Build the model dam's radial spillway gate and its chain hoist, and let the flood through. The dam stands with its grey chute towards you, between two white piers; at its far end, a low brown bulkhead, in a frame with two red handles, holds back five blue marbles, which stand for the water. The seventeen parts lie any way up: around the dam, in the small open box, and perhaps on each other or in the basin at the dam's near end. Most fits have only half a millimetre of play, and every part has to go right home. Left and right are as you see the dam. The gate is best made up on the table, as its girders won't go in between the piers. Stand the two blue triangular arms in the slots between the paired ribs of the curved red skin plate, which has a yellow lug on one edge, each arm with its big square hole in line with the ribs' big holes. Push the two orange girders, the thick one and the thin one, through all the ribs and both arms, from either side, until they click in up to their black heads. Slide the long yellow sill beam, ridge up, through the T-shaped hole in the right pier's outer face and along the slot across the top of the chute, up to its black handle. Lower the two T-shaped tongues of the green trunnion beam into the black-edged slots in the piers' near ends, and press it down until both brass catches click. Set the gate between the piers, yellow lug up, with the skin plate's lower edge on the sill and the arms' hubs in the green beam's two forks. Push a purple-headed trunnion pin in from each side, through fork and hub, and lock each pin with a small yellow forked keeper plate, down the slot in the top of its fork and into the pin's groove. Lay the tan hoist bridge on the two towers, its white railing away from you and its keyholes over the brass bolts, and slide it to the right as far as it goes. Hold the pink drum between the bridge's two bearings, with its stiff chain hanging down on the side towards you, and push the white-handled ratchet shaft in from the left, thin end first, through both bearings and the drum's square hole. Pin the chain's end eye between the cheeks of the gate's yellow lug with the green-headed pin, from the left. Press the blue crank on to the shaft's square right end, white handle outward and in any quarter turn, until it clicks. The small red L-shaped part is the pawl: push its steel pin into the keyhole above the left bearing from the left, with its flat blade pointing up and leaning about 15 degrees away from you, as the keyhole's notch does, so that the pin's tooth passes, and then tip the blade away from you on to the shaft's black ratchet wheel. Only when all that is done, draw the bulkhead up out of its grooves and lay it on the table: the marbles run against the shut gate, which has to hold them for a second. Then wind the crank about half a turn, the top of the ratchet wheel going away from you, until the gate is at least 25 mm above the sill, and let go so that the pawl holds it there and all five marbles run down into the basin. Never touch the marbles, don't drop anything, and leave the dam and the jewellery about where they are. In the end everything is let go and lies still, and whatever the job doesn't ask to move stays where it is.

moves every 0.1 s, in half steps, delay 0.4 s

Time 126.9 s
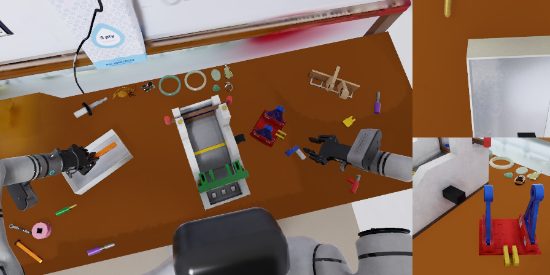C576 R581725302439570538553500585033e624649222 L425725292537588529442498581011e410655218

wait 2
R480506506
R461510512
R437516525500498500500
R433524534
R444528539
R463532539
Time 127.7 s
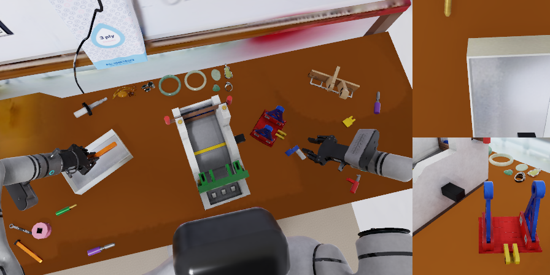C576 R579727302440570538553500585033e624649223 L425725292537588529442498581011e410655218

R475530529
R475522519
R482514508
R489508506
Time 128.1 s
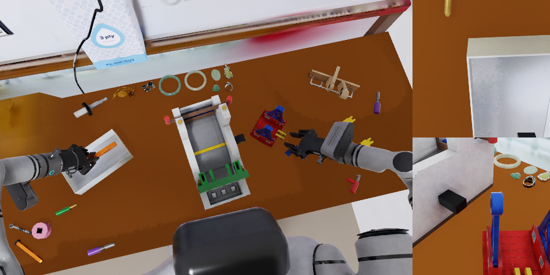C576 R568733308440571537552500585033e621654228 L425725292537588529442498581011e410655218

R495504503500500500467
R496500501500500500467
R496498501500500500480
R498498502500500500481
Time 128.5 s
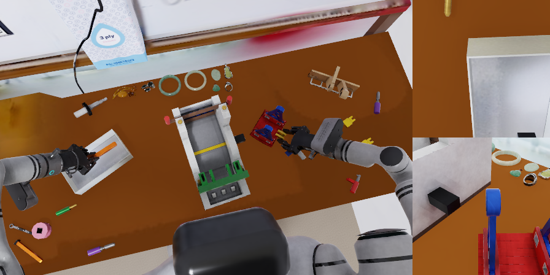C576 R565737311440571537552500585033e618657232 L425725292537588529442498581011e410655218

R498498502500500500481e495508497
R498498502500500500481e495508497
hold
hold
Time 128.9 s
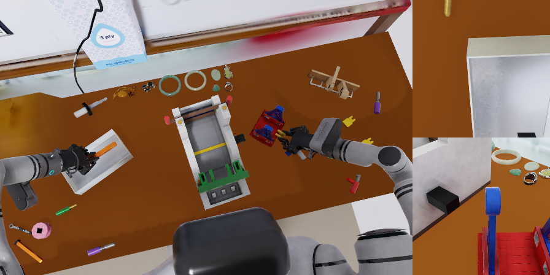C576 R564737312440571537553500585020e618658233 L425725292537588529442498581011e410655218

hold
hold
hold
hold
